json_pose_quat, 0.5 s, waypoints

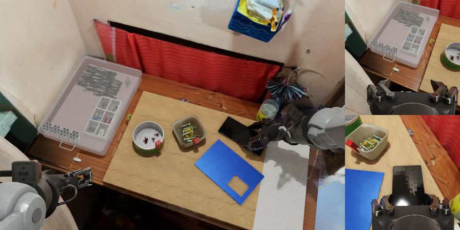R 464 -317 42, 44 36 -82, 63 -78 0, 73. L 427 205 204, 56 -13 -82, -22 -98 1, 89. Camera 123 27 896, 49 -14 -86, -27 -96 0
{"right": {"position": [0.464, -0.317, 0.042], "rotation": [0.102, -0.899, -0.318, -0.282], "gripper": 0.073}, "left": {"position": [0.427, 0.205, 0.204], "rotation": [0.036, 0.948, -0.103, 0.298], "gripper": 0.089}}

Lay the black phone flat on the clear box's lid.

{"right": {"position": [0.463, -0.317, 0.083], "gripper": 0.032}, "left": {"rotation": [0.037, 0.948, -0.102, 0.298]}}
